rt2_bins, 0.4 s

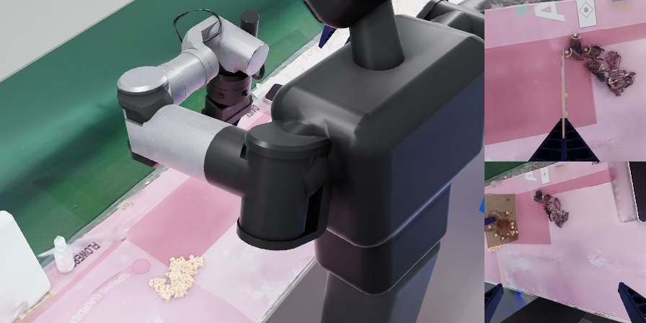R 333 -342 252, 20 57 -80, 0 -81 -58, 103. L 378 -51 140, 19 -8 -98, -3 -100 7, 1. Camera -409 705 1162, 49 -51 -71, -72 -70 0

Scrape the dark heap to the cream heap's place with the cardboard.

0 128 128 128 128 128 128 0 166 146 104 140 129 66 255
